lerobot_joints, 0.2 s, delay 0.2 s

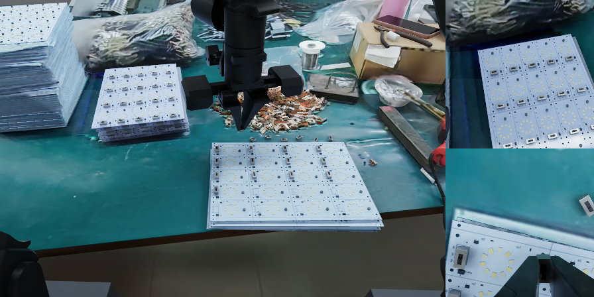R joints 35 119 97 -68 0 19, 322 -3 60, 0 0 -100, 28 -96 0, 5. L joints 1 71 74 -43 1 1, 357 234 270, 76 0 -65, 0 -100 0, 86. Camera -92 18 364, 75 2 -66, 3 -100 0
{"right_j1.pos": 35.2, "right_j2.pos": 118.8, "right_j3.pos": 96.5, "right_j4.pos": -68.0, "right_j5.pos": -0.1, "right_j6.pos": 19.0, "right_grip.pos": 5, "left_j1.pos": 1.2, "left_j2.pos": 71.1, "left_j3.pos": 73.8, "left_j4.pos": -43.4, "left_j5.pos": 0.8, "left_j6.pos": 0.6, "left_grip.pos": 100}

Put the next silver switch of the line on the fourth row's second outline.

{"right_j1.pos": 38.5, "right_j2.pos": 107.4, "right_j3.pos": 87.9, "right_j4.pos": -70.7, "right_j5.pos": -0.1, "right_j6.pos": 32.4, "right_grip.pos": 4, "left_j1.pos": 1.2, "left_j2.pos": 71.1, "left_j3.pos": 73.8, "left_j4.pos": -43.4, "left_j5.pos": 0.8, "left_j6.pos": 0.6, "left_grip.pos": 100}
